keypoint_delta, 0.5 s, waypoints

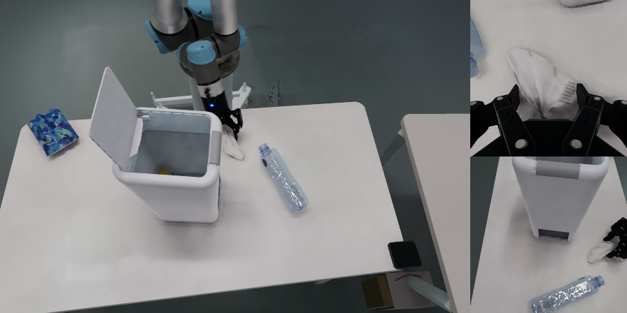R -17 981 559, 23 84 -49, -96 28 2, 72. Camera 1000, 1 89 45, 100 -1 0

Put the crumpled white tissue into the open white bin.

R501495499510499501486505503
